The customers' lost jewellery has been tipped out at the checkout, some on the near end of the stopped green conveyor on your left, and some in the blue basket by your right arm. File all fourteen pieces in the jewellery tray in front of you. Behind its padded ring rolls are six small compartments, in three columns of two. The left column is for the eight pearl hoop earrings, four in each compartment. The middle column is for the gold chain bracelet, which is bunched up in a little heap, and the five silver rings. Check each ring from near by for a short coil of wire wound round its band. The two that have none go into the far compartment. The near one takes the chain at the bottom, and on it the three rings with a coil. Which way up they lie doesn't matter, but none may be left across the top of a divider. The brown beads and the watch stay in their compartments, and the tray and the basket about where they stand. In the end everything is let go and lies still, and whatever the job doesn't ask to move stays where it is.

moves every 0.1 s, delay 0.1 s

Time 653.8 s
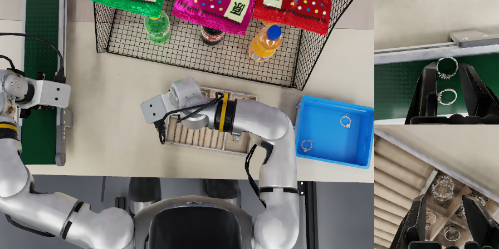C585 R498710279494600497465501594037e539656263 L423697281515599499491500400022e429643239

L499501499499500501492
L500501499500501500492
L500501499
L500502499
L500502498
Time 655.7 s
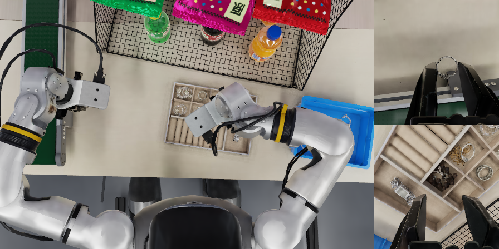C585 R525700274500600500446499584037e565646254 L447692279514599496488498401021e430638239

R565493471495471504500e543479438 L576508498502501500490
R564493471491475507500 L574508498502501500490
R565496471487483510500 L573507499
R566497471486488512500 L572507500503499499490
R563501475490493510500 L568506502504499499490
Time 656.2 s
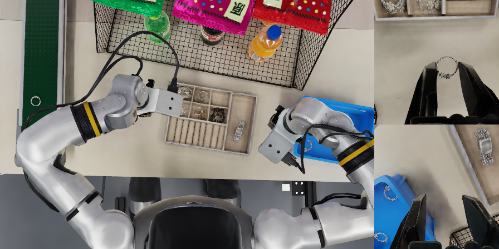C585 R558697263495600491421502561037e582638231 L483700277513599494481497402022e444642255

R560505478494496507500 L562505504504498499490
R543518485497498504500 L550509505503497499490
R530529489 L541512506502496499490
R515530494 L524513507502496499490
R509524497 L513513508503497499490
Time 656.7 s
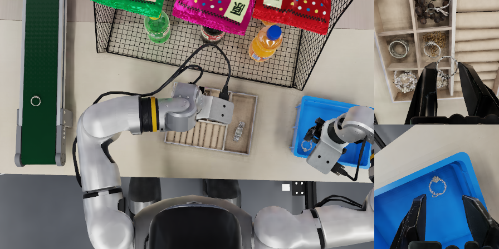C585 R577704256488598482417500556037e583640229 L508707275512599494481497402022e465650264

R504512500 L504506509504499499490
R503505500 L504499507503500499490
R502501500 L503495506503500498490
R502501500 L502495506
L503495505
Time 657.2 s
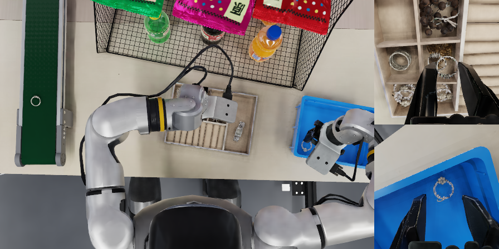C585 R579708256489598483417500555037e583642230 L509711275512599496483498401022e468653264

R502500499 L503494505
L503494504
L502495503
L501497502
hold
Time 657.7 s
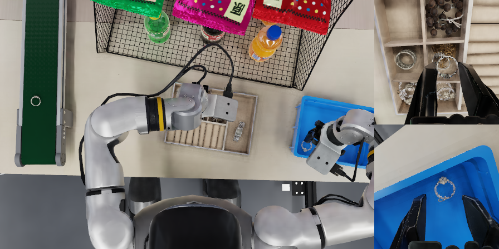C585 R579709256489598483417500556037e583643230 L509710277514599497483500401022e468653264

hold
hold
R499506500500504500500 L500502501
R498513500500508500500 L500505501
R498516501500508500500 L500505501
R497517500500505500500 L499505500
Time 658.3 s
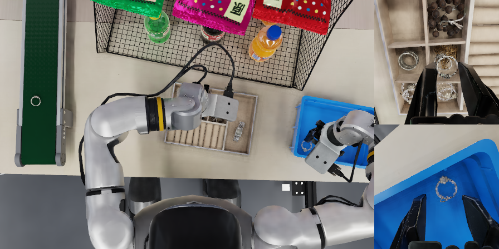C585 R579711256488598484422500562037e583643230 L510709277515599498483501402022e468653264

R498513500 L499504498499500501514
R500511499 L499504498499500501511
R499507499 L498504498499500501507
R500504498 L498503498
R501502498 L499502499
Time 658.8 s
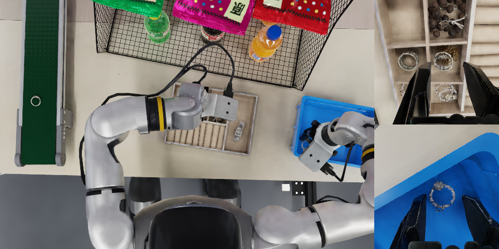C585 R578715257487598485424499565037e583645231 L510710277514599498482501402032e468653264

R501502497
R501502497499499500481
R501502498499499500481
R501501498499499500490
R500501498499499499492
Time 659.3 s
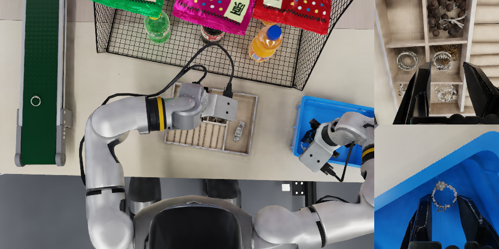C585 R578716256486598485424499565026e583645231 L510710277514599498483500402032e468653264

R500501498499499499492
R500501499499499499492
hold
hold
hold
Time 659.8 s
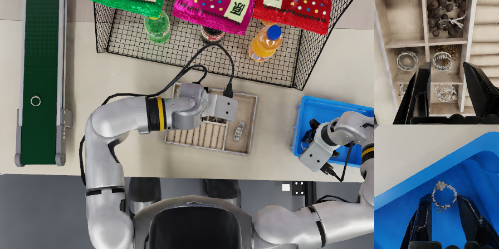C585 R578716256487598485423500564026e583645231 L510710277514599498483500402032e468653264

hold
R500487499 L495488500
R500474499 L490476500
R489452504501503502490 L468469501500492500500
R478440508502505503490 L449470500499485499500
R452456514501513504490 L433475501499477499500
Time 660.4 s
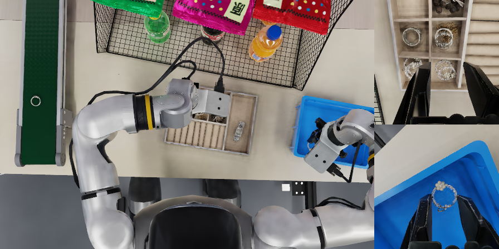C585 R580708256491598483423504564026e583641228 L504704278513599499486501401032e463649264

R431477519500520504490 L431480498499473499500
R419493523501527503490 L430483499499468499500
R419499525501532502490 L429482501500465499500
R421503525502536501490 L428482503500463499500
R423503526502539501490 L428482503500463498500
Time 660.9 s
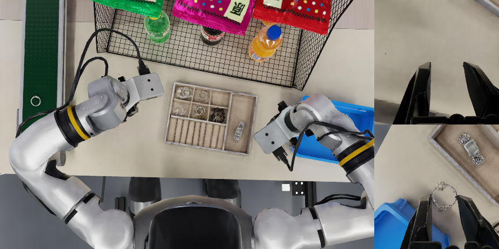C585 R552698263484598487444502583026e582639231 L470696279511599505534501406032e438644251

R427503526502539500490 L426485504500464498500
R430504526501538499490e448528558 L424487505500465498500
R435503526501533498490e440530548 L425493506500471500500
R439500529502529499490 L426496505500475501500
R452502528503521500490 L435498505501484501500
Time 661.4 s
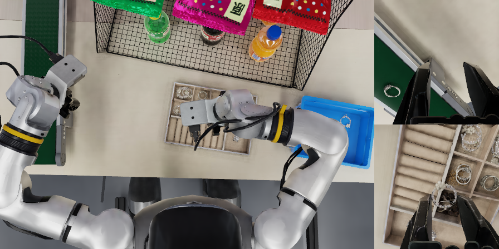C585 R513704272480598495493503600026e561651257 L434689280508599510580500440032e428639237

R461506524503514501490 L442499503501490501500
R477510519503508501490 L457503501500496501500
R488513514503504501490 L468506499
R496507511504502501490 L483505499
R495499508504500502490 L490502498
